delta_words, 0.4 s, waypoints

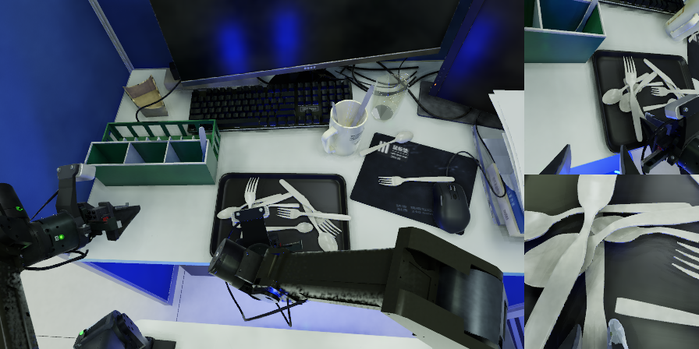R -73 709 242, -12 73 67, 98 0 17, 15. L -280 517 235, 51 63 59, 85 -47 -24, 30. Camera 723, -8 87 49, 100 9 0

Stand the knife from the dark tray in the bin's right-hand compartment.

R right 1 up 47 near 2 tipnear 25 ccw 1 tipright 4 close 15 L right 0 tipaway 0 close 1
